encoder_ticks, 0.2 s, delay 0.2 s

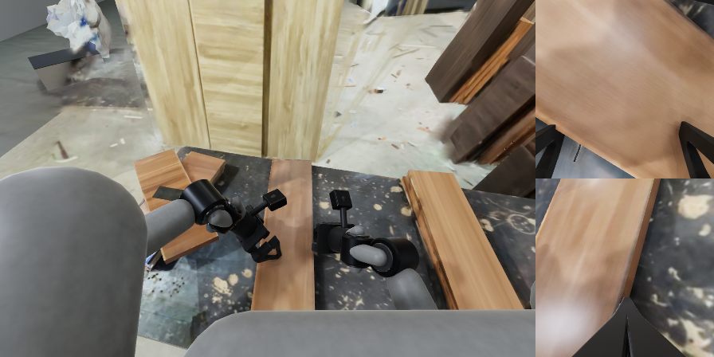R joints 31 17 -12 -137 25 57 8, 437 -60 29, 64 36 -67, 18 -93 -33, 0. L joints -13 49 -40 -122 21 55 -31, 408 63 29, 7 -53 -85, -87 -45 21, 90. Torso joints 640. Base. Camera 64 62 608, 70 0 -72, 0 -100 -1
2399,2236,1911,486,2328,2694,2142,0,1904,2609,1592,654,2286,2669,1693,90,640,0,0,2048

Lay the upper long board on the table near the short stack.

2417,2210,1911,488,2280,2694,2087,0,1910,2593,1585,657,2286,2648,1680,90,640,0,0,2048
